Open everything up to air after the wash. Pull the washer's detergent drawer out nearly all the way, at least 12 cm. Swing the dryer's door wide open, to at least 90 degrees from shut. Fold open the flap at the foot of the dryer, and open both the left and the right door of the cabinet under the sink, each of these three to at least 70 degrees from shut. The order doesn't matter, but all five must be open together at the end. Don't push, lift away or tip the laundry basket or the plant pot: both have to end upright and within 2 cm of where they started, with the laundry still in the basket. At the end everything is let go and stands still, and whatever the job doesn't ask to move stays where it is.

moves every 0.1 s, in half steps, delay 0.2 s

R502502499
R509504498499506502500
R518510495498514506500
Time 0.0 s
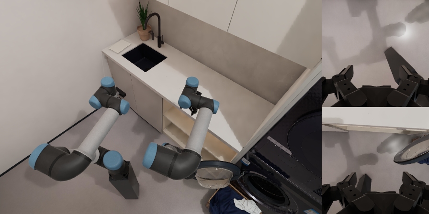C554 R547762436499600497577498436085 L422761436498600498576500435085

R527518491495522509500
R535526487495528511500
R542530483494534515500
R549534480495542517500
R554536476494548521500
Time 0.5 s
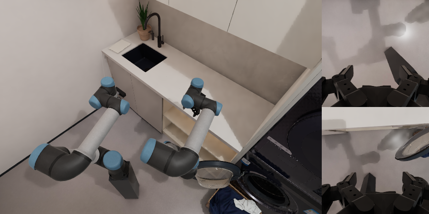C554 R554765434493600496565501424085 L422761436498600498576500435085

R557540472494554521500
R560540469495558526500
R561540467497562526500
R564540464498568529500
R565540462500572531500
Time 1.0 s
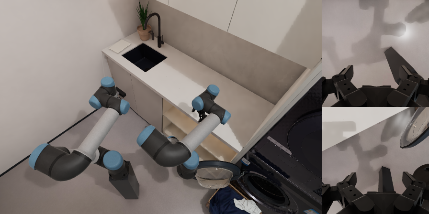C554 R567773429474597500528507404085 L422761436498600498576500435085

R567538460502576532500
R567534460505578533500
R568532459507580533500
R570530457509584534500
R573526454511586534500
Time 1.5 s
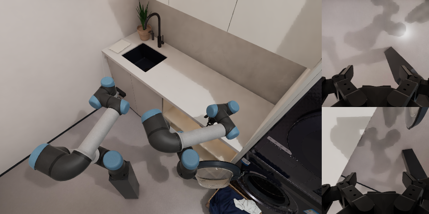C554 R583780420459588523469509406085 L422761436498600498576500435085

R574524452514586533500
R575520448518586532500
R577518447521586529500
R579514441522588527500
R578512435524586525500
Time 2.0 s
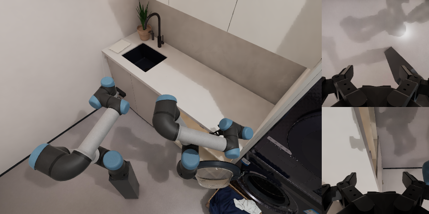C554 R601785409466573559415504447085 L422761436498600498576500435085

R576510428524584525500
R575506423527580522500
R570506420526578520500
R565504416527576516500
R560504413527572514500
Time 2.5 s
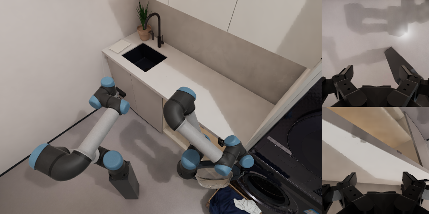C554 R619786393502557582401492508085 L422761436498600498576500435085

R554502411526568511500
R545502413525562509500
R538502417523558508500
R530502423521552506500
R524502430519544505500
